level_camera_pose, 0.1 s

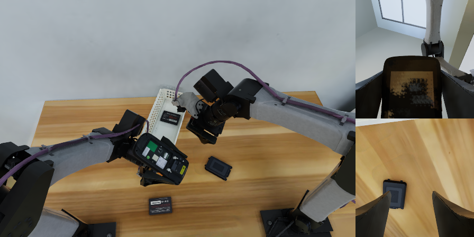R 116 619 328, -35 93 15, 38 -1 93, 58. L 17 545 181, 90 11 -42, 42 2 91, 75. Camera 742, 3 85 53, 100 -4 0
R529655332465593515538499593058 L504636295590511458542502591075

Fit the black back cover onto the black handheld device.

R540663319475596512543500590058 L504636295590511458543502590034
